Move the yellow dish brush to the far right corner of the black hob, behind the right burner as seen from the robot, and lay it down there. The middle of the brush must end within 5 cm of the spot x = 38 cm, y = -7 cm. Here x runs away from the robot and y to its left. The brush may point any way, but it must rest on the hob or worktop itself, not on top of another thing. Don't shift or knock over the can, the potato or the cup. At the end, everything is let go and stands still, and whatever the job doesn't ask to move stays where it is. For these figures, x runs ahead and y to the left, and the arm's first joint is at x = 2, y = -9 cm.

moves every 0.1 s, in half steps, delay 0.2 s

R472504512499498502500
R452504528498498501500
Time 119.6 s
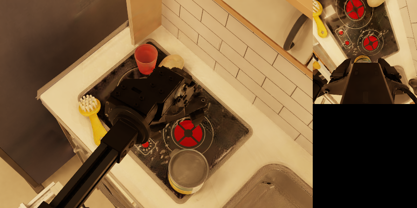C566 R503654309509599510406512469051

R443506533496496501500
R441510533494494502500
R441514533495494504500
R443516533494494502500
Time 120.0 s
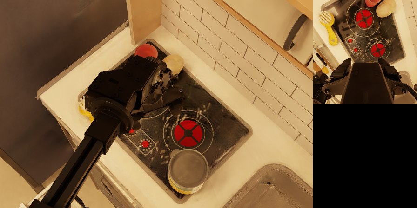C566 R493655314507599510405510469051

R442518531494494502500
R439520534497494503500
R443520535496496501500
R451524533498496501500
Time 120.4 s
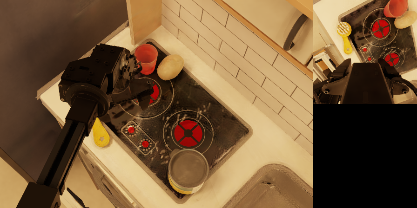C566 R481659318503600504406504466051

R458524529499496502500
R467522524
R474518524502498499500
R479514523
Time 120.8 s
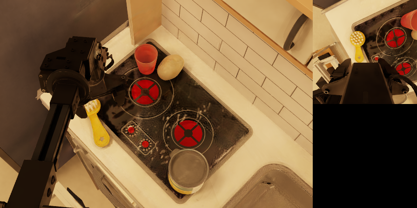C566 R471663321501600499407500464051

R487508518502500501500
R492510515
R494510516
R496512514502500499500
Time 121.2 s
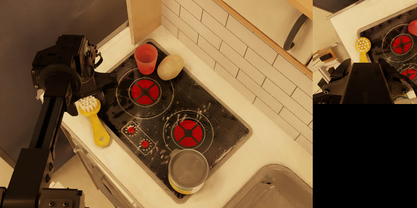C566 R468666323500600498407499463051

R494514514
R496514514
R496512514502500501500
R497506511
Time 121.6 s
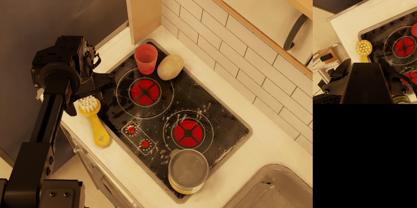C566 R467668324500600497407499463051

R499504511
R501500510
R501500510
R501500510
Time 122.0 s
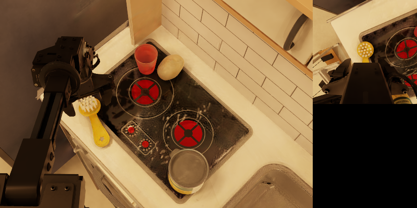C566 R466669324499600497407498463051

R501500510
R500500508
R500500506
hold
hold
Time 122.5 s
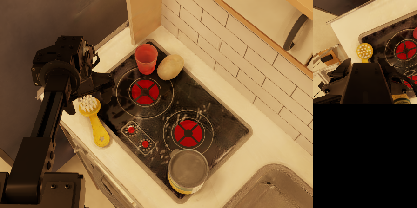C566 R466670325499600498407498463051

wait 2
R500530500
R498560499
R500554492
R501540487
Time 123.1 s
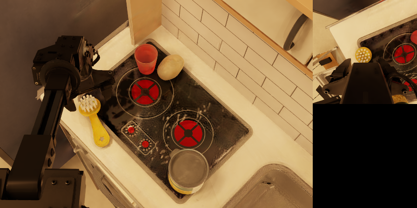C566 R466672328499600502407500463051

R500532494
R500522492498500499460
R499512490496500499460
R500504494498500501462
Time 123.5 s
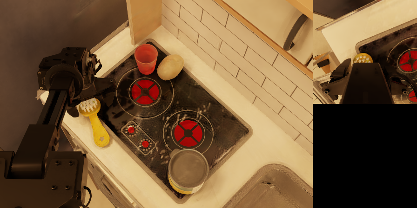C566 R466679328499600501407500463045

R500504492498498501462
R500504494498498501462
R500486494
R500468494
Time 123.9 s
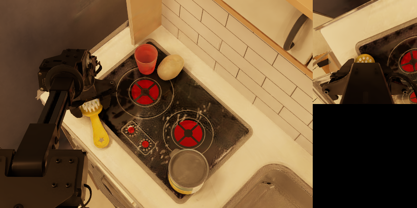C566 R466680328499600501407500463039

R513442496
R525420499
R542424503
R557436503
R542462501
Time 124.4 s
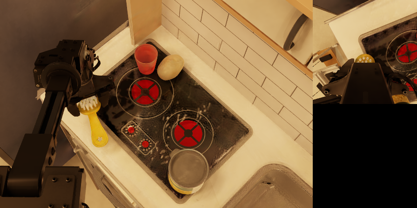C566 R467671325499600498408498461039

R521482502
R508492500
R506494500
R506494500
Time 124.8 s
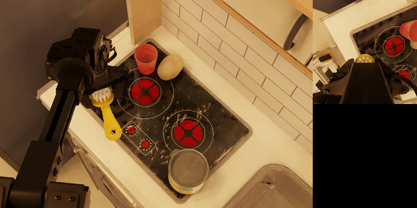C566 R472665326499600499407499462039

R506492500
R506496498
R506498498
hold
hold
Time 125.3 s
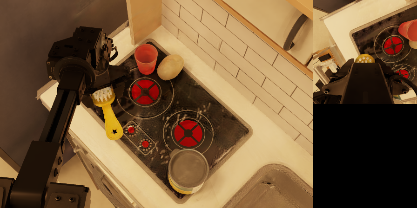C566 R473664326499600499407498462039

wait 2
R529492498
R557486496
R566486498
R566490498
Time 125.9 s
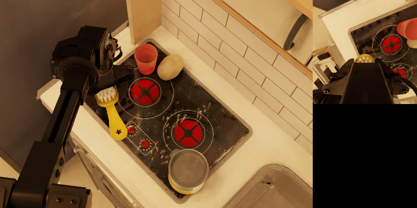C566 R476663325499600499408498461039

R570494497
R565498496
R567506495
R570512497
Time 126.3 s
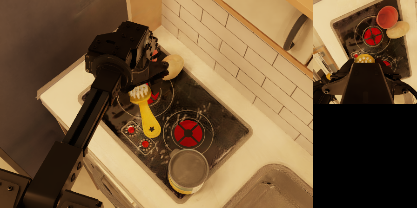C566 R490660325500600501408500461039

R563512497
R563518497
R568524497
R563526497
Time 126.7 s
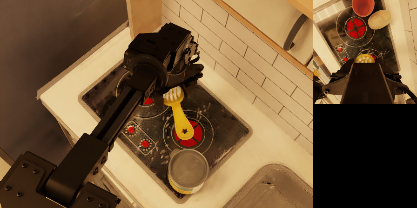C566 R503661325500600501408500461039

R557540496
R549548498
R544548500
R527532501
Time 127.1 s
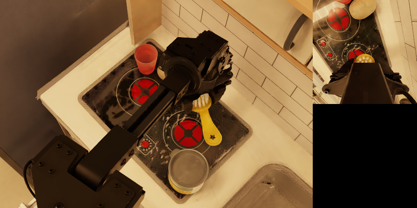C566 R514666324499600499408498461039

R515530502
R507532504
R507534502
R506530500
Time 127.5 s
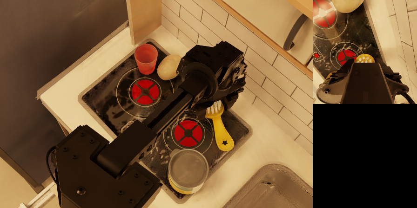C566 R519672324499600499408498462039

R504526501
R502524501
R502522501
R502522499
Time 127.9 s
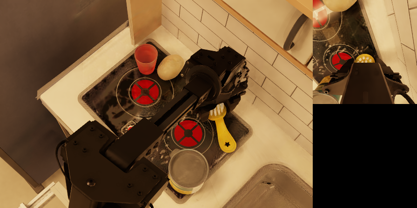C566 R521676324499600500408499462039

R504524499
R502518499
R498514499
R498510499
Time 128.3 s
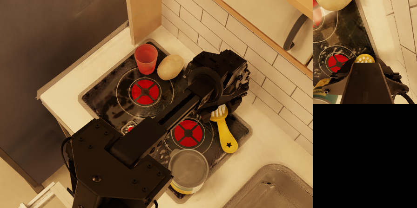C566 R522678325500600500408500462039

R498510501
R498510501
R498508499
R498506499
R498506499
